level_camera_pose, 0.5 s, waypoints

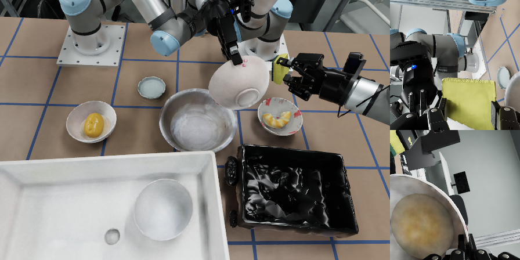R 124 421 433, 28 9 -95, -22 -96 -16, 7. L 253 475 469, -78 22 58, 22 97 -8, 47. Camera 798, 5 86 50, 100 -6 0
R531605358528509405478404484007 L563619367422522558522597492047

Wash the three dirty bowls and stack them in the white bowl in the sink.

R531605360532503405481402491000 L563620367419517556518598498007
